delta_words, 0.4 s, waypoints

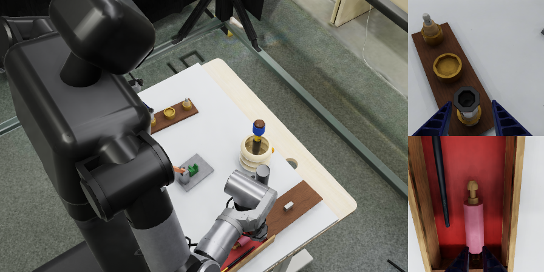R 131 1308 548, 0 100 0, -61 0 79, 15. L -191 1293 976, 79 61 5, 8 -2 -100, 42. Camera 1369, 0 83 56, 100 0 0

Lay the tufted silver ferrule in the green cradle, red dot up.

R right 0 close 1 L left 1 down 14 away 4 tipaway 3 ccw 1 tipright 20 open 1
